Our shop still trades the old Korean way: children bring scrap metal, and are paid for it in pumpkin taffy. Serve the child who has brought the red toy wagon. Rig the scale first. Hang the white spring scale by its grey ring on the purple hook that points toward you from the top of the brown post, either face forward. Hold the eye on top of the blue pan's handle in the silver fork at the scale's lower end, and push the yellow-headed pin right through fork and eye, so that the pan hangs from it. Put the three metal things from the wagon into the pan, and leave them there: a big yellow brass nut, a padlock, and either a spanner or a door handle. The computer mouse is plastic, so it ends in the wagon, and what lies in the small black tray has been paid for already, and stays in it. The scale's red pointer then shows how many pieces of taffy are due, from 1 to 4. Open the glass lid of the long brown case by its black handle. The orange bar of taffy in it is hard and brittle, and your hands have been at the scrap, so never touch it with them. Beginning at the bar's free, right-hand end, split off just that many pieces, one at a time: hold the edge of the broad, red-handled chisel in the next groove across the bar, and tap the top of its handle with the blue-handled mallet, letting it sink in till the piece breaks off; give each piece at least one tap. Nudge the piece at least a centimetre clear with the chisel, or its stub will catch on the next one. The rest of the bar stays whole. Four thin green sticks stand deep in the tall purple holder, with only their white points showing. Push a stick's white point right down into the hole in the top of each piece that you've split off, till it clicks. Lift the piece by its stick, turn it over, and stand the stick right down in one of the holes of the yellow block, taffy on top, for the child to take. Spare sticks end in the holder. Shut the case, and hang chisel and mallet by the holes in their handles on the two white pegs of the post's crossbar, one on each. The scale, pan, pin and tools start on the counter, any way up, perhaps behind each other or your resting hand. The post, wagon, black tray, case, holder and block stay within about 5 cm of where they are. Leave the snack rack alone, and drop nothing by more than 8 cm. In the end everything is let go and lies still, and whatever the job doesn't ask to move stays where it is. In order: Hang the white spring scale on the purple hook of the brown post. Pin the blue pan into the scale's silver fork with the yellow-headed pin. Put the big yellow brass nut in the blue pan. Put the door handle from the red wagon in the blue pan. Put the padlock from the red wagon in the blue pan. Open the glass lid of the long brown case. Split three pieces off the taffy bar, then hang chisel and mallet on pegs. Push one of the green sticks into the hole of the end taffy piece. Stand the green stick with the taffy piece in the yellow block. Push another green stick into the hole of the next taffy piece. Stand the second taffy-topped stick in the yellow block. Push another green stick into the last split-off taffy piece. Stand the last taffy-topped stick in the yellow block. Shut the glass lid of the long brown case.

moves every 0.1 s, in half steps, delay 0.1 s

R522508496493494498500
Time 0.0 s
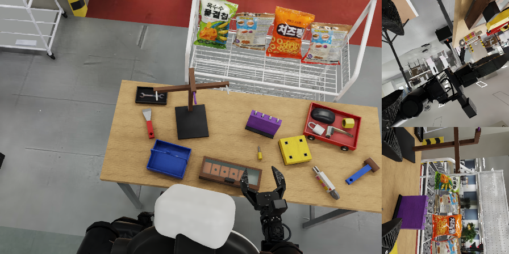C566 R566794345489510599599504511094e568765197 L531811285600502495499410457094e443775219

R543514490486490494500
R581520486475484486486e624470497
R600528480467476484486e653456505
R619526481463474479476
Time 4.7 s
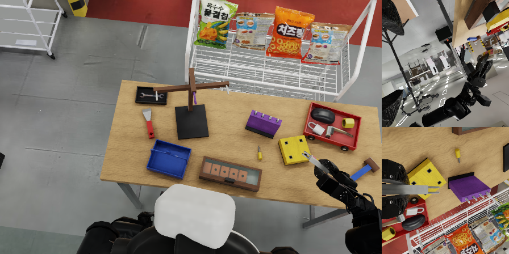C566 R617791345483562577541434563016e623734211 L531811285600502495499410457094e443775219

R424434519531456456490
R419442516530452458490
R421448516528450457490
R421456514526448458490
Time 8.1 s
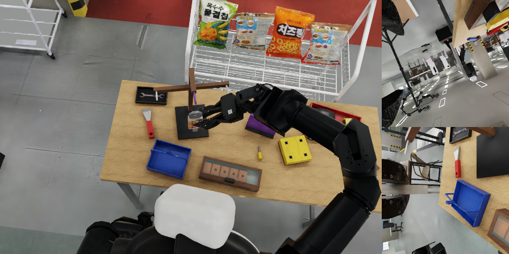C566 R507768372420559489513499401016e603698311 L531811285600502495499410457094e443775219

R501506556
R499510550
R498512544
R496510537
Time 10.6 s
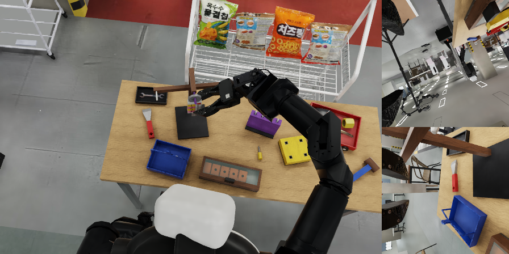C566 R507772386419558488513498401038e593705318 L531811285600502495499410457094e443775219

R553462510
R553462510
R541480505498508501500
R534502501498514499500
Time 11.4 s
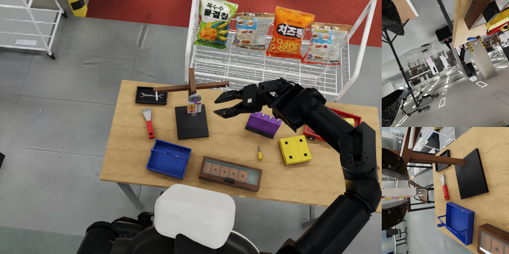C566 R528776385421560513478492403038e611700305 L531811285600502495499410457094e443775219

R572586437477560492500
R569588435476560490500
R566582438478560487500
R567582436477558486500
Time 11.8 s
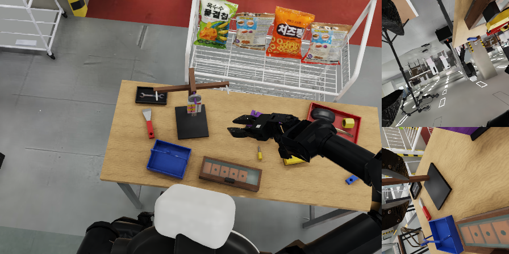C566 R545794375439570538434482427038e624701291 L531811285600502495499410457094e443775219

R568578440479556483500
R571574441478556481500
R573572440480552479500
R574568444481550476500
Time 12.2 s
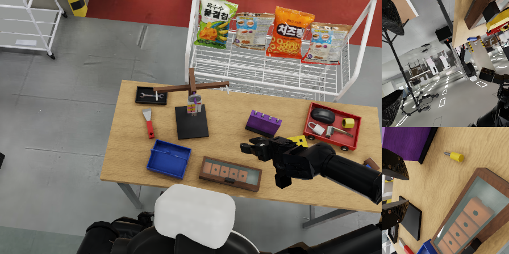C566 R562810364469583547408486464038e629704285 L531811285600502495499410457094e443775219

R564554455486544479500
R556542464489538482500
R541530474492526488500
R526520482495516491500
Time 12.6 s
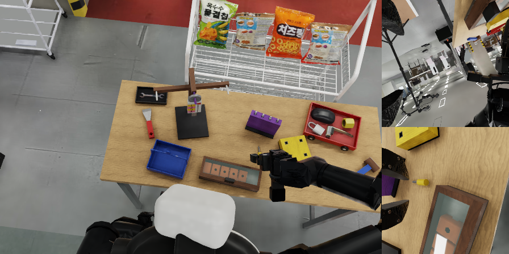C566 R574818357494589545400498492038e629707284 L531811285600502495499410457094e443775219

R512510490496508495500
R502506493
hold
hold
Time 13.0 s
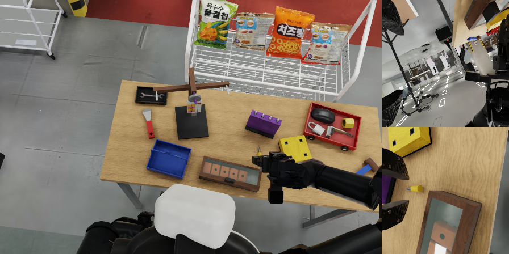C566 R576820356498590544400500496038e628708286 L531811285600502495499410457094e443775219

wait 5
R501518512500502500500
R502534522
R501542527500504500500
R501542527
R500534521
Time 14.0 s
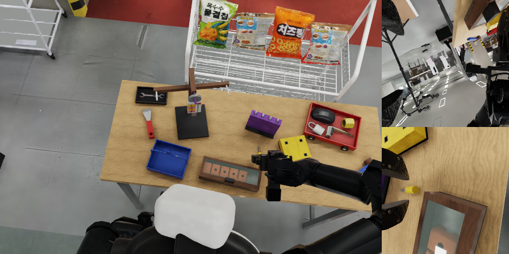C566 R576828360499590544400500498038e626710290 L531811285600502495499410457094e443775219

R500528516
R499514511501502502463
R497502505501500502463
R497498505502500499471
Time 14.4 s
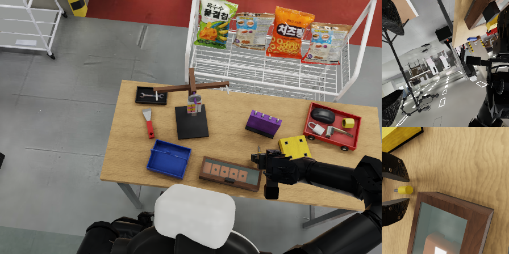C566 R576831362499590544400500498014e624712293 L531811285600502495499410457094e443775219

R500500500500500500487
R498500501500500500487
R498500501500500500487
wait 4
R498480499 L483500515508508508494
R498458499 L465500531518514514494
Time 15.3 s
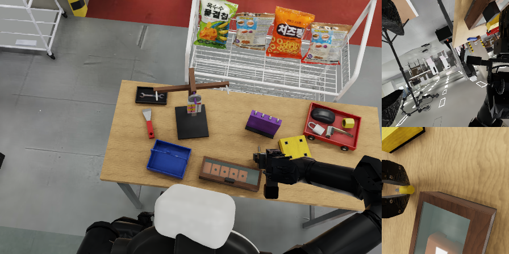C566 R576830362500590544400500498015e624711293 L530811285600504493500410456094e439776223

R491452505501500504490 L440498560537524523483
R484458509502498508490 L421502576545532529485e385520625
R453454511506498521490 L411502591554538529476e379506646
R425448513507498533490 L405508593556540528481
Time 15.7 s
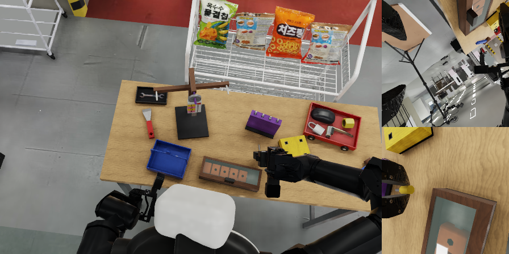C566 R572822362493589545400493498015e626708289 L514812299594526476503428431075e423778241

R399438511507496542490 L406514595555538526473
R389430512508496545490 L406518595554536522480
R386426509508498545490 L408520594553532519471
R387428504508498545490 L406524595552528515479
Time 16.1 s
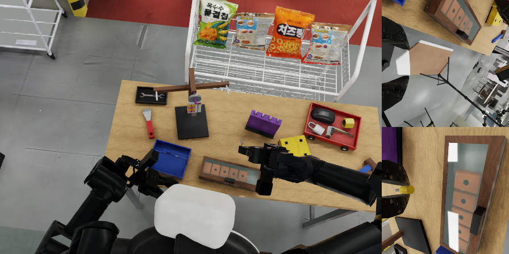C566 R550809364464580549408462495015e628708287 L495815318580551469490461408046e407772262

R384432501505496540490 L409524592546524510484
R387436502502496537490 L413524589541520507492
R386434509502498531490 L427520574535514505500
R393440511501500525490 L437516563526508505500e482478526
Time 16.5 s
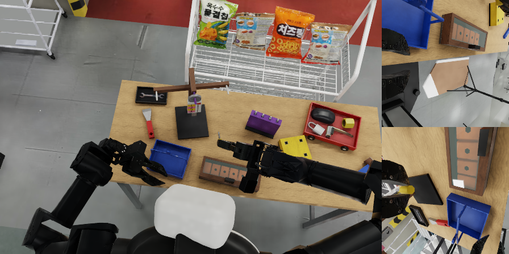C566 R527796365444566549421439493015e626709290 L478819335573564476476491403031e401767271

R405446510501498518490 L455510546518504503500e485480521
R424456511502498514490 L469506531513502501500
R447468511501498510490 L487504514
R463478508500500506490 L495502505
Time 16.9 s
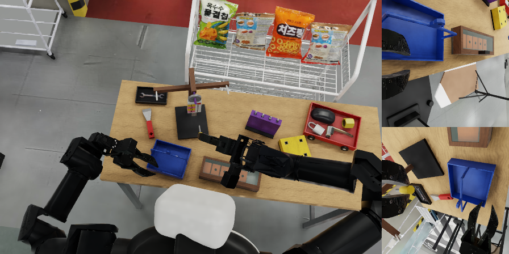C566 R510787366436560549429431492015e621709297 L472821342572567480473500404031e399764274

R484488509
R495494504
hold
hold
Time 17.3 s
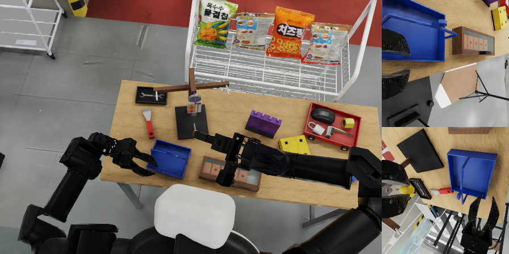C566 R508786367436559549429430492015e619709299 L472821343572567481474501404031e400765274

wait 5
L515512500
L531524500501502498500
L540532493
L537532492
L529526492
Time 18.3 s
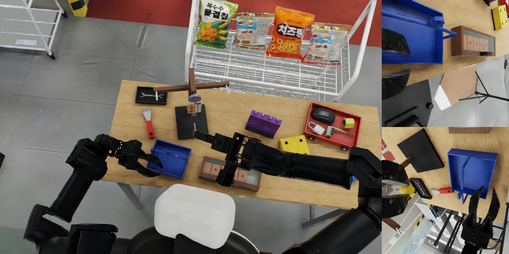C566 R508786367436559549429430492015e619709298 L478826342572566481473502404031e403767275

L525522491
L513514494500500500469
L505506496500500500469
L499502498500500500478
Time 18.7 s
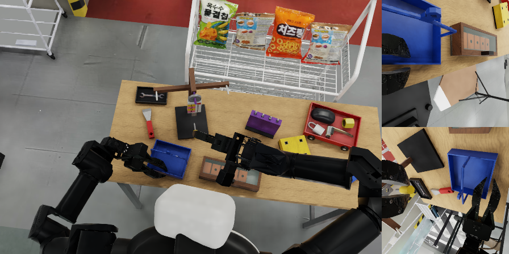C566 R508786367436559549429430492015e619709298 L481828341572566481473502404004e404769275

hold
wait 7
L500482500
L500462500
L510448514501496498497
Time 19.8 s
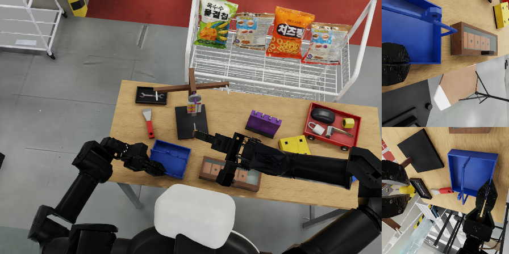C566 R508786367436559549429430492015e619709298 L481826341572567480473501404003e404768275

L518448526501492498497
L535444552501480496497
L551436579500470494497
L563444591500468494497
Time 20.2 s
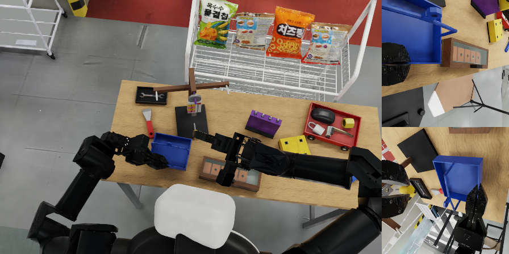C566 R508786367436559549429430492015e619709298 L487816350575565490488499401003e406769277

L566456596501468498497
L568466581502474501497
L570466564503480503497
L555470541503488503497
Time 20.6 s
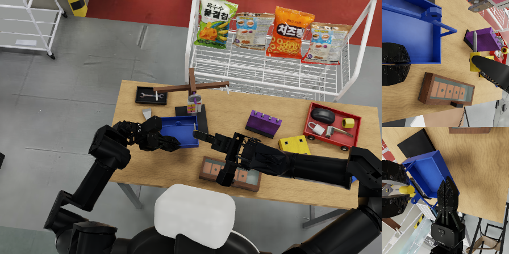C566 R508786367436559549429430492015e619709298 L499811367575566506510498401003e415772285

L542470526505496503497
L521482515
L510488507
L503494503
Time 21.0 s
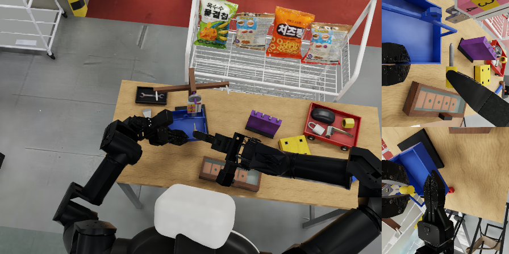C566 R508786367436559549429430492015e619709298 L503808370574567508512499401003e419772289

L503494503
L503494503
L503494503
L503494503
L503494503
L502496501
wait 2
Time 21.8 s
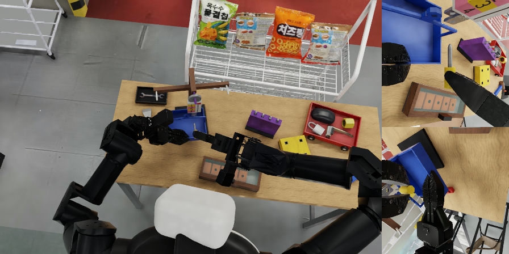C566 R508786368436559549429430493015e619709299 L504807370574567509512500401003e419772289

hold
R499500502 L498498501
R500498506 L496496501501498498497
R500498506 L501498502
R499498504 L504500501
R497498505 L508500500
R498498507 L506502500
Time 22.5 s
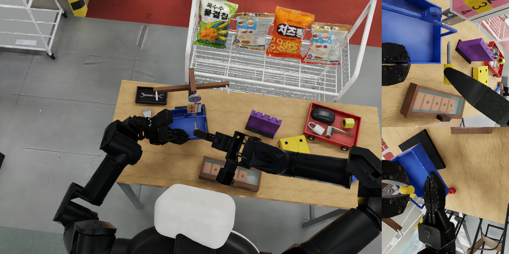C566 R509786369436559549429430493015e619709299 L505807370574566510513501401003e420772289

R498498507 L504502505
R498496507 L498502509
R498496507 L499500511
R498496507 L499500511
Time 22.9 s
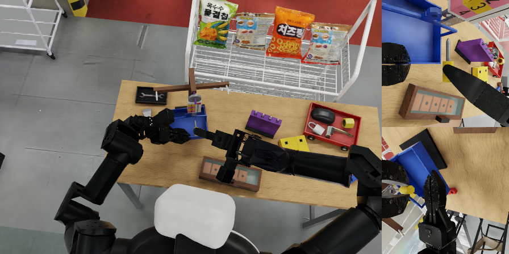C566 R509786371436559549429430493015e619709299 L505807372574566510513501401003e421772290

R498498507 L502500508
R498498507 L503502503
R498498507 L508502500
R497496505500496500490 L512502497
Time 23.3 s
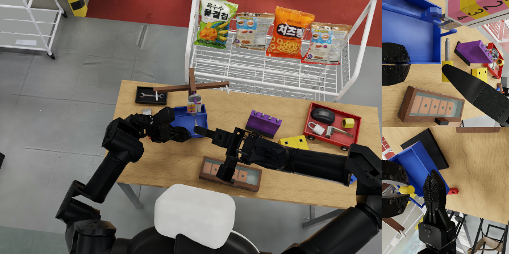C566 R509786372436559549429430493015e618709300 L506807373574566510513501401003e421772291

R497496503 L513502496
R499496502 L516500498
L510498499
L504498499
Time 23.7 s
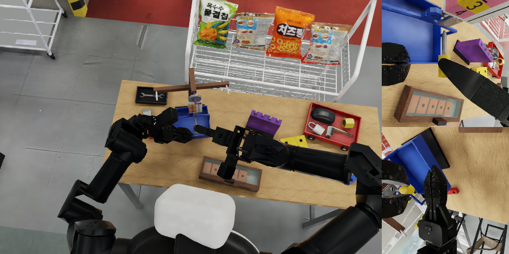C566 R509785373436559549429430492015e618708300 L509807372574566510513500401003e423773291

hold
hold
hold
hold
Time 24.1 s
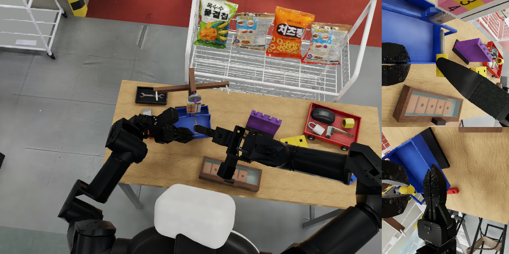C566 R509785373436559548429430492015e618708300 L509807372574566510513500401003e423773291

hold
hold
R497502503 L498500501
R498502507498502501490 L496502501
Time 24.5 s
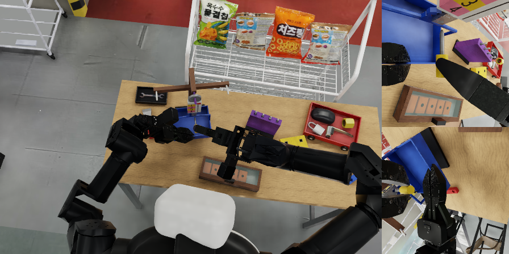C566 R508785373435559548429430492015e618708300 L509807372574566510513500401003e423773291

R500502506 L496502501
R501500504 L496502501
hold
R503502503
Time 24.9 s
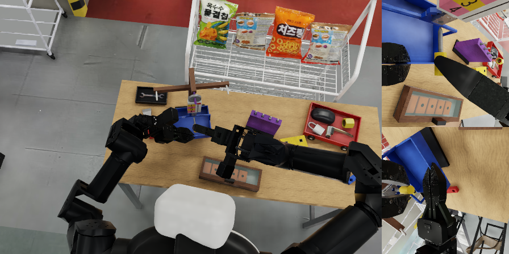C566 R508785373435559548430429493015e617708301 L508807372574566510513501401003e423773291

R503502503
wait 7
R499502504
R498502509
R497502513
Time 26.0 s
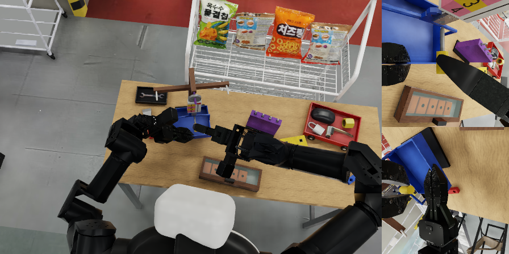C566 R508785374436560548429430493015e617708302 L508807372574566510513501401003e423773291

R496500514
R497500511
R497500511
R497500513
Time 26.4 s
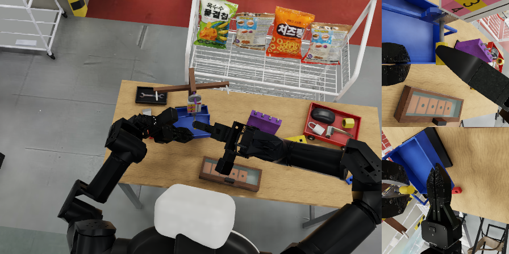C566 R508785377436560548429430493015e615708303 L508807372574566510513501401003e423773291

R499500513
R499500513
R497500513
R499500513
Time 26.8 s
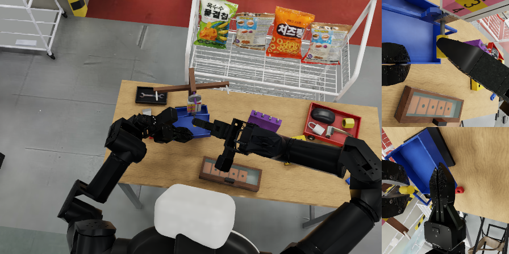C566 R507785380436560548429430493015e614708304 L508807372574566510513501401003e422773291

R499500513
R499500517
R499502513 L503498497
hold
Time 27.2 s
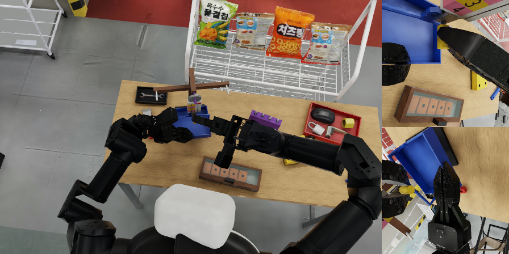C566 R507785382436560549429430493015e613708305 L508807372574566510513500401003e422773291

hold
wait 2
R501500489
R501500481
R501500475
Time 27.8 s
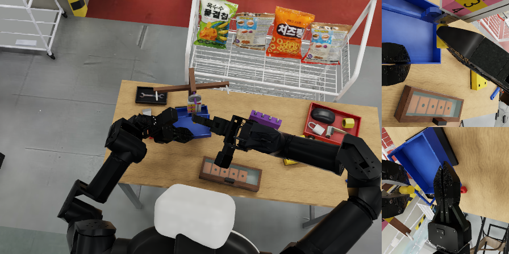C566 R507785381436559549430429493015e613708305 L508807372574566510513500401003e422773291

R503500472
R502500470
R502500470
R501500475
